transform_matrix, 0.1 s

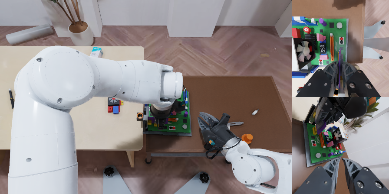R 414 -136 133, 80 43 -42, 57 -31 76, 13. L 410 30 94, 0 0 -100, -100 0 0, 10. Camera 85 64 814, 51 3 -86, 5 -100 0
right matrix: -0.197 0.567 0.800 0.414 0.850 -0.308 0.428 -0.136 0.489 0.764 -0.422 0.133; gripper: 0.013
left matrix: -0.001 -1.000 -0.002 0.410 -1.000 0.001 -0.005 0.030 0.005 0.002 -1.000 0.094; gripper: 0.010

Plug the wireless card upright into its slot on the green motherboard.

right matrix: -0.197 0.567 0.800 0.414 0.850 -0.307 0.427 -0.136 0.488 0.764 -0.422 0.133
left matrix: 0.001 -1.000 0.001 0.412 -1.000 -0.001 -0.005 0.030 0.005 -0.001 -1.000 0.091; gripper: 0.000
